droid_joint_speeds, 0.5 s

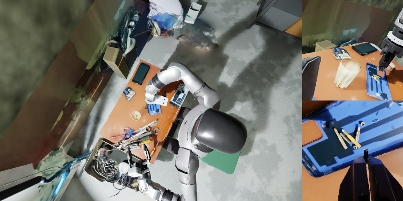R joints -114 -33 127 4 -7 -30 32, 250 -65 59, 0 -2 -100, -21 98 -2, 2. L joints 40 61 26 -20 -79 -1 -54, 201 193 191, 65 -76 -1, -71 -62 34, 77. Camera 173 94 933, 9 -19 -98, -90 -44 0

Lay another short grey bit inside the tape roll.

[0.01, -0.01, 0.00, 0.00, -0.01, 0.00, 0.00, 1.00, 0.00, 0.00, 0.00, 0.00, 0.00, 0.00, 0.00, 0.04]
